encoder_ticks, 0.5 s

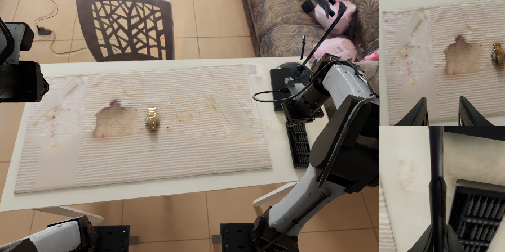R joints -22 113 85 -64 0 -29, 333 -366 64, -4 2 -100, 13 -99 -2, 11. L joints 13 78 100 -83 6 11, 282 278 323, 50 1 -87, 1 -100 0, 29. Camera 3 -2 728, 43 -5 -90, -2 -100 5
1798,3337,3015,1322,2049,1713,11,2193,2933,3184,1105,2114,2172,29

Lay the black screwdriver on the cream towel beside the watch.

1924,3261,2949,1327,2053,1869,0,2193,2933,3184,1105,2114,2172,30
